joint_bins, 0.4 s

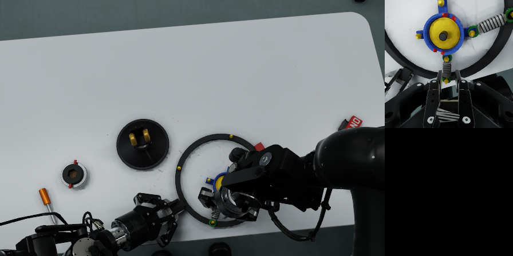R joints 98 0 -43 95 35 -4 -23, 245 -64 45, -9 17 -98, -48 -87 -11, 26. L joints -50 27 27 -94 -61 -17 -15, 271 38 21, 34 -75 -57, 91 41 0, 20. Camera 159 14 1044, 28 -4 -96, -13 -99 0

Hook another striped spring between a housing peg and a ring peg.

149 98 123 169 87 121 130 80 128 128 128 128 128 128 128 0
